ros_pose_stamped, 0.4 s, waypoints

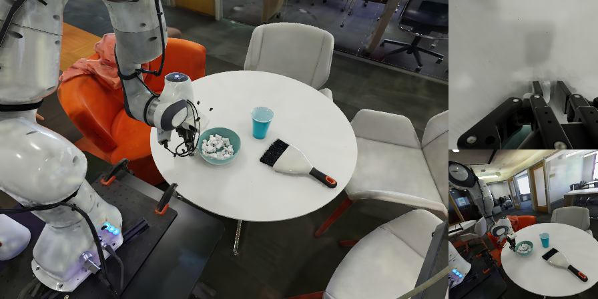R 421 -22 17, 0 0 -100, 76 65 0, 23. Camera -67 -420 756, 58 29 -76, 45 -89 0
pose: {position: {x: 0.4214, y: -0.0225, z: 0.0171}, orientation: {x: 0.416, y: 0.909, z: -0.002, w: 0.002}}
gripper: {position: 0.0230}

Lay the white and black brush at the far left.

pose: {position: {x: 0.4142, y: -0.0257, z: 0.0902}, orientation: {x: 0.325, y: 0.946, z: -0.001, w: 0.000}}
gripper: {position: 0.0218}
